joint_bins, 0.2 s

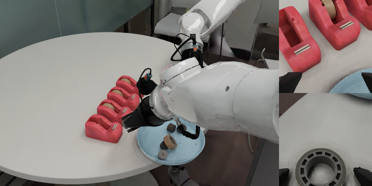R joints -47 -33 8 -93 23 -9 52, 268 -72 10, -22 73 -65, 96 29 0, 58. L joints 39 -13 0 -122 -74 18 17, 385 165 76, 56 -37 -74, -56 -83 0, 56. Camera 192 712 562, 26 -78 -57, -95 -32 0

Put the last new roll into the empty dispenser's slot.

128 128 128 128 128 128 128 204 119 130 127 135 148 144 89 195
